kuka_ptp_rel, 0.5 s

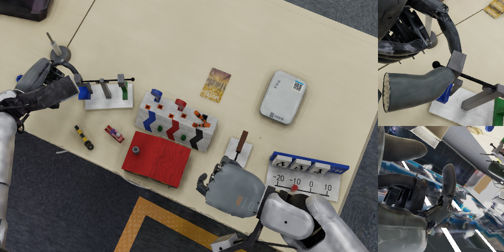R joints -56 -18 76 -92 75 -11 -25, 325 33 241, 59 35 -73, -48 88 4, 24, tips -46 149 34, -12 174 84, -19 121 31, -40 123 35, -59 115 34. L joints 0 16 24 -85 -15 -29 1, 398 427 130, 39 -66 -64, -87 -50 -2, 20, tips 45 -120 84, 40 -148 118, 16 -111 61, -1 -116 67, -23 -112 66. Camera 140 -5 1228, 25 13 -96, 47 -88 0

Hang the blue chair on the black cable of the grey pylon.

R: GRIP(25.9)
L: PTP_REL {A1 0.03, A2 -0.01, A3 -0.01, A4 0.14, A5 -0.07, A6 0.14, A7 -0.15}
L: GRIP(28.0)
